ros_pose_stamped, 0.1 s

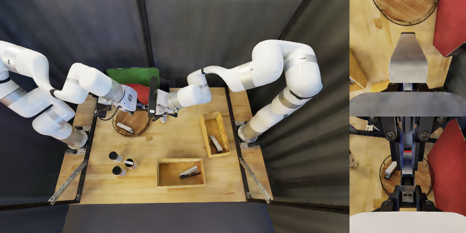R 63 54 278, 18 69 -70, 98 -6 18, 23. L 59 99 315, 15 -36 -92, 98 -7 18, 12. Camera -328 -60 1002, 43 -1 -90, -4 -100 0
right_pose: {position: {x: 0.0629, y: 0.0542, z: 0.2784}, orientation: {x: -0.648, y: -0.655, z: -0.335, w: 0.197}}
right_gripper: {position: 0.0226}
left_pose: {position: {x: 0.0587, y: 0.0993, z: 0.3146}, orientation: {x: 0.728, y: 0.657, z: -0.067, w: 0.185}}
left_gripper: {position: 0.0117}

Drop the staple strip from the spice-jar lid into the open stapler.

right_gripper: {position: 0.0000}
left_pose: {position: {x: 0.0586, y: 0.0992, z: 0.3139}, orientation: {x: 0.728, y: 0.657, z: -0.067, w: 0.185}}
left_gripper: {position: 0.0243}
